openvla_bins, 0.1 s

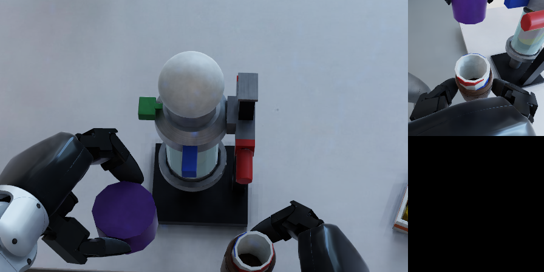R 47 125 813, -77 7 64, 29 -85 44, 47, tips -16 47 128, -17 103 125, -50 35 57. L -71 69 762, 70 43 57, 13 -86 50, 56, tips 10 48 127, 12 114 135, 44 38 56. Camera 863, 0 -46 -89

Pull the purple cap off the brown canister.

133 112 136 129 131 135 0 128 128 128 128 128 128 128 128 128 121 130 145 128 126 123 36 128 128 128 128 128 128 128 128 128
